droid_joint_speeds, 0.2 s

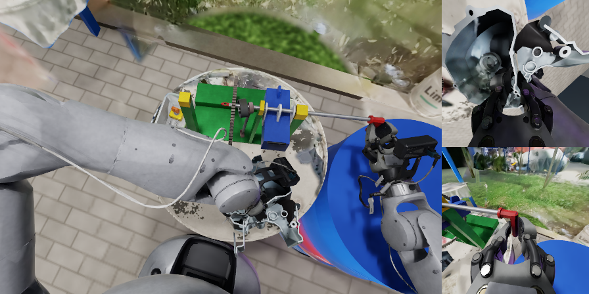R joints -28 -11 15 -103 -11 1 -16, 554 -304 226, 91 41 -5, 41 -91 -2, 15. L joints -36 -82 34 -106 -57 15 -29, 293 -93 135, -5 -39 -92, -71 -63 31, 7. Camera 233 -4 805, 27 8 -96, 28 -96 0

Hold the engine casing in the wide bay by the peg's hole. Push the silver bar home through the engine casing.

[0.00, 0.00, 0.00, 0.00, 0.00, 0.00, 0.00, 1.00, 0.18, 0.53, -0.18, -0.19, -0.24, -0.08, -0.01, 1.00]
